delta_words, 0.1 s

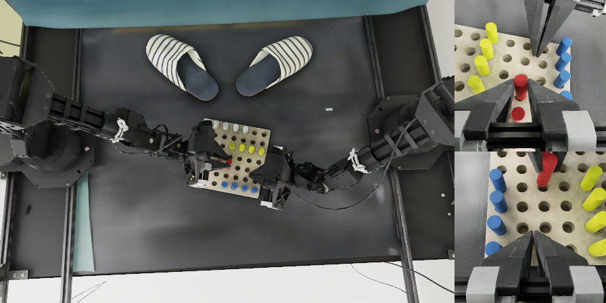R 64 846 126, -73 66 16, 22 0 98, 0. L -4 817 155, 81 58 -11, -6 -10 -99, 11. Camera 875, 0 98 22, 100 0 0

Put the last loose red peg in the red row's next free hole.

R right 1 down 3 tipright 1 L down 4 close 11
